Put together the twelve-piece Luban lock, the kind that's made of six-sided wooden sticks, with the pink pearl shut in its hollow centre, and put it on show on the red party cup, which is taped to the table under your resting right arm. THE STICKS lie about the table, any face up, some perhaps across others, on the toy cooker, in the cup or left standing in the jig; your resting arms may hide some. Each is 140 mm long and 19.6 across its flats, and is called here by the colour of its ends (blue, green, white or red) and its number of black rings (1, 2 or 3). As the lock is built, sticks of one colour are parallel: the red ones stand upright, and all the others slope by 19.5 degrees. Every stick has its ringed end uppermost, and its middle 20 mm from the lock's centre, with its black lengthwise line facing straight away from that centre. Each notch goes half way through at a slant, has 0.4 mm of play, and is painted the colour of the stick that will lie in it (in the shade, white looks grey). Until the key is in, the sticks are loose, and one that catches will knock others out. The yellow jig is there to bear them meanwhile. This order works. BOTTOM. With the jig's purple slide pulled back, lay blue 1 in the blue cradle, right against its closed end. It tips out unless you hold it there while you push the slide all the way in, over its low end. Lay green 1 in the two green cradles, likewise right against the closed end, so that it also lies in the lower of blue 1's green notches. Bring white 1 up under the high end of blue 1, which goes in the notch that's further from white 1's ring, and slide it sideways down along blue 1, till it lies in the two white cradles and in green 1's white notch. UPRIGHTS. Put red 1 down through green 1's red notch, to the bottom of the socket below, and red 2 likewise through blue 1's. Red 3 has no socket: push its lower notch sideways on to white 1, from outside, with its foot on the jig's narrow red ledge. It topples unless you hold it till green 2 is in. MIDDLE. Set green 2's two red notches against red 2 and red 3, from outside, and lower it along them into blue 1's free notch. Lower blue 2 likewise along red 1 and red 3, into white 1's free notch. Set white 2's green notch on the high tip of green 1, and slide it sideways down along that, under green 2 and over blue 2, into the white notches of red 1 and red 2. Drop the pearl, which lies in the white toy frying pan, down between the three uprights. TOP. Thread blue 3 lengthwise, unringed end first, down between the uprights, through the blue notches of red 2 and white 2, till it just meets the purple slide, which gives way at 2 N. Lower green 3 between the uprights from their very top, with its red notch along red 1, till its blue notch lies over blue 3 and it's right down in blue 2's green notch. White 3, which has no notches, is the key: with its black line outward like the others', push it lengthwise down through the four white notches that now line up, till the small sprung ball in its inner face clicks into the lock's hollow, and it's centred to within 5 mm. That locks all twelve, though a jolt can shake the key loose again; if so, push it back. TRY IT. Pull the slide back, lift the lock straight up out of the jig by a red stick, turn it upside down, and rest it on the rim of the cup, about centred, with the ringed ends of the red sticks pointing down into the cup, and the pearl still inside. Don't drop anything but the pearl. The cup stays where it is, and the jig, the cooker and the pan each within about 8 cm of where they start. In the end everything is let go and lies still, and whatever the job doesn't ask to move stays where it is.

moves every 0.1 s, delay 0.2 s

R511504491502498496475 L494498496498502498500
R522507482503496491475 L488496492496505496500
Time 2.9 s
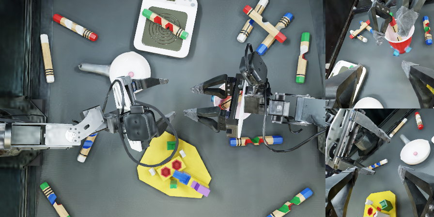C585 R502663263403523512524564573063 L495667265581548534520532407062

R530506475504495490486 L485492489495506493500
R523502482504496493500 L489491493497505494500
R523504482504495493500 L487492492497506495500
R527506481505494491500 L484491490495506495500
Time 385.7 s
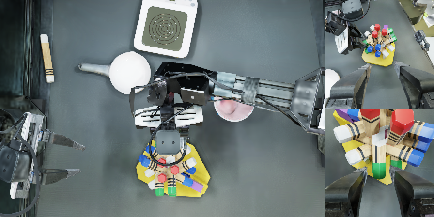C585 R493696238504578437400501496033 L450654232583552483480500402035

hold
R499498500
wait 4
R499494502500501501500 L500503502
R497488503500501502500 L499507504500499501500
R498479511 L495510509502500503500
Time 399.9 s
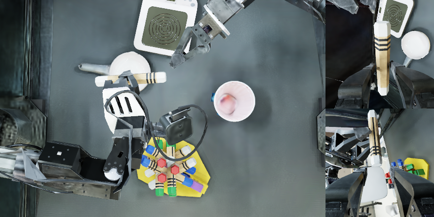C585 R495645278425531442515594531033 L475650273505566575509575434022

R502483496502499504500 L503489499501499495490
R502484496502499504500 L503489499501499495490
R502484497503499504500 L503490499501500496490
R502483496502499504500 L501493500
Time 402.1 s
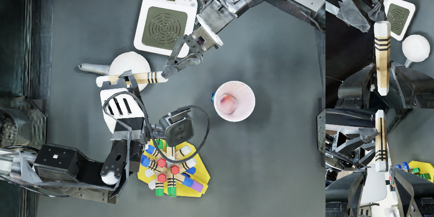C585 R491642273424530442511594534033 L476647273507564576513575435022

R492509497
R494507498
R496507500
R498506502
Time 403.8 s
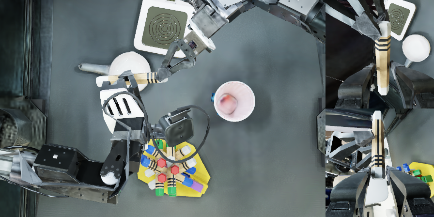C585 R488644272424529442512594532022 L476647273507564576513575435022

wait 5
L500500501500500500515
L500500501500500500515
L500501500500500500512
hold
hold
hold
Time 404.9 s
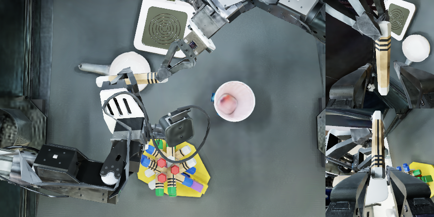C585 R488644272424529441512594532022 L476647273507564576513575435035

hold
L499492491
R500499501 L498484481
R501498500 L496481472497503497500
R502498500 L494483466494506494500
R507500499503498501490 L491491471491509490500
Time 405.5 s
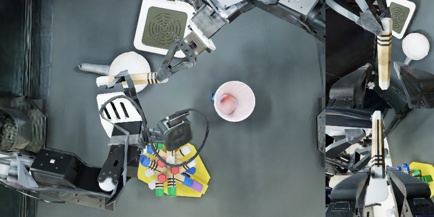C585 R488645272424529441512594532022 L475645270507565576514575435035

R513501497506496502490 L489499475488510488500
R522509493510492502490 L488507479487512487500
R528513489514489502490 L487509480487512487500
R531518485516487501490 L487511479487512488500
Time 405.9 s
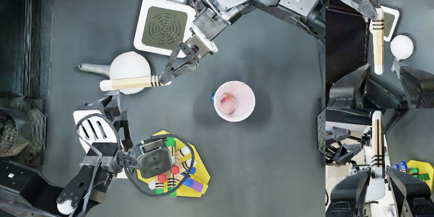C585 R490647270427531440510593536022 L471641260523571567516565426035

R531519482516486501490 L488512479487513488500
R531519481516486501490 L488512479486513488500
R531521481516486501490 L489513478486513489500
R531521482516486501490 L488513478487513489500
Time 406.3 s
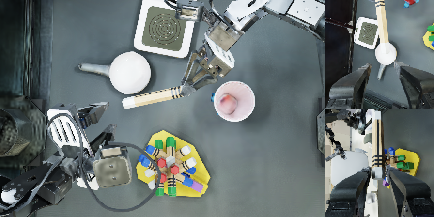C585 R500654265436541435500585553022 L466644254544574550514550414035

R531522481516486500490 L488514478487513489500
R530522481516485500490 L488514478487513489500
R530522481516485501490 L489514478486513489500
R531523481516486501490 L489514478486513490500
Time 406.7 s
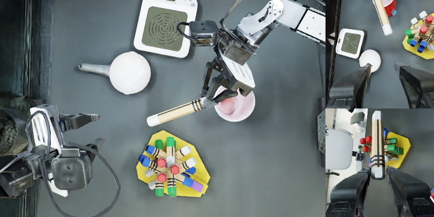C585 R511662260446553434488572568022 L461646248562572530507533406035

R529522483515487500490 L489515479488512491500
R520515488511491500490 L493512486492508495500
R515514489509492499490 L494512487493508496500
R513515490509493499490 L495512488493508496500
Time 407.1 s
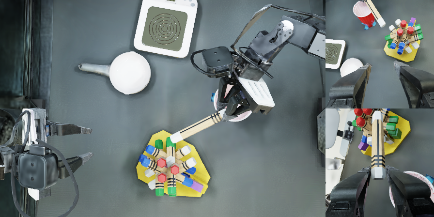C585 R521669254456564437475559577022 L456648240575565509497517401035

R511514489508493500490 L495512488493507496500
R509511490506495500490 L497511490495505497500
R503508493503497499490 L498511490496506498500
R498506495 L498511491496506498500
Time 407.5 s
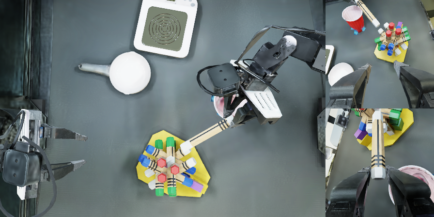C585 R525674251461570440468550580022 L453650237580559497490508401035

R496505495 L498509492496505498500
R495505496 L498509492496504499500
R494506496 L498510492496504499500
R494507496 L499511493496504499500
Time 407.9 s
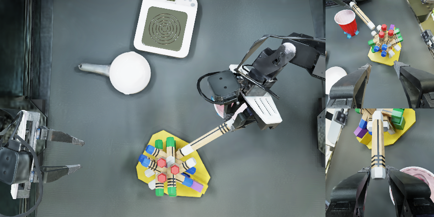C585 R525675249462571441466548581022 L451651234583555489484504401035

R494505497 L500509494497503500500
R496503498 L502508497
R497502499 L503506497
R497502500 L504507498
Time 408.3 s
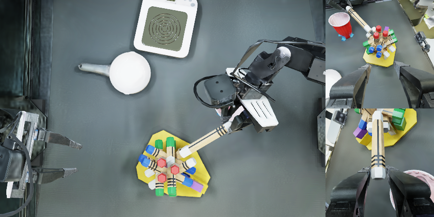C585 R524676248462571441465548580022 L449652233584551483481500402035

R497502500 L504507499
R497501500 L504507498
R498500499 L504506498
L503505499
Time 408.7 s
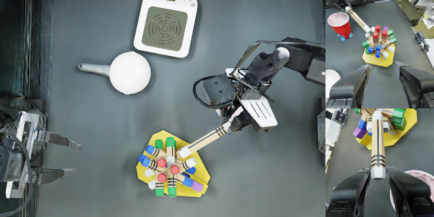C585 R524677248463571441466549580022 L449652232584551483480500402035

L502504500
L501502500
hold
hold
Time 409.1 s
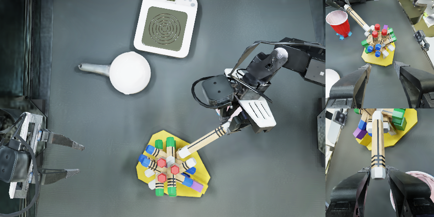C585 R523677247463571441466549580022 L450653232583553483480500402035

hold
R498501499
R496502497
R494502496
R494503497
R494503497
R494502497
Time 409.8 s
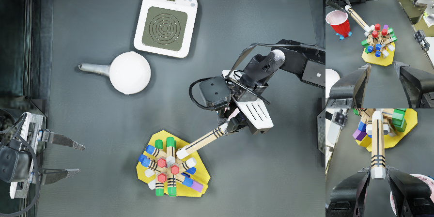C585 R522677247463571441466549580022 L450654232583553483480500402035

R496501498
R498501499
hold
hold
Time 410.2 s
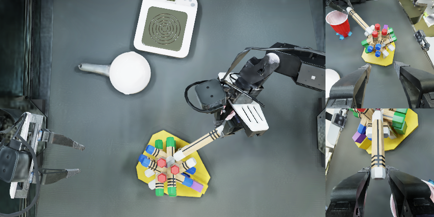C585 R520678246463571441466549580022 L450654232583553483480500402035

hold
R498500499
R497501498
R495502497
R495502497
R495502497
R495502497
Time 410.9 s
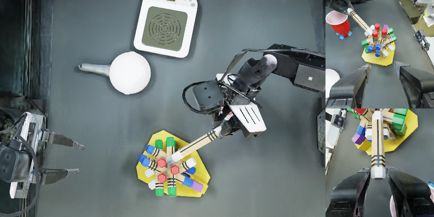C585 R519678245463571441466549580022 L450654232583553483480500402035

R495502497
R495501497
R497501498
hold
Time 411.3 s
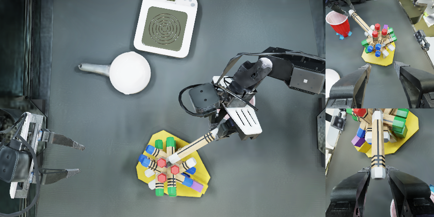C585 R517679244463571441466549580022 L450654232583553483480500402035

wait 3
R499502499
R497501498
R496502497
R495502497
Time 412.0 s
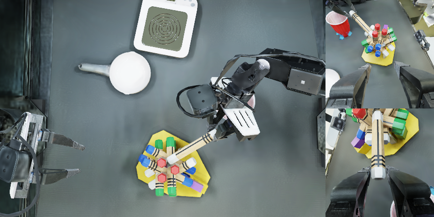C585 R516680243463571441466549580022 L450654232583553483480500402035

R495502497
R495502497
R495501497
R495501497
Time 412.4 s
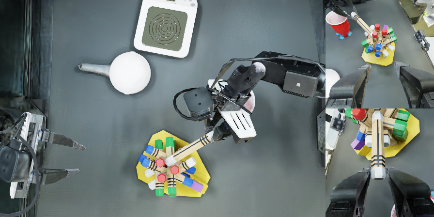C585 R515680242463572441466549580022 L450654232583553483480500402035

R495502497
R494501497
R494501498
R494501497
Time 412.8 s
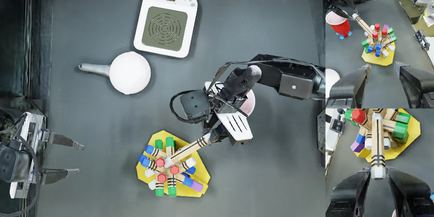C585 R513681241463572441466549580022 L450654232583553483480500402035

R497500498
R498499499
hold
hold
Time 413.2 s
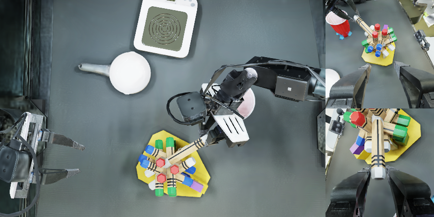C585 R512682240463572441466549580022 L450654232583553483480500402035

R501499501
R502498502
R503497504500501501490
R504496505
R505495505500502502490
R506495505500502503490
R505496504
R503498502500501501490
R502497501
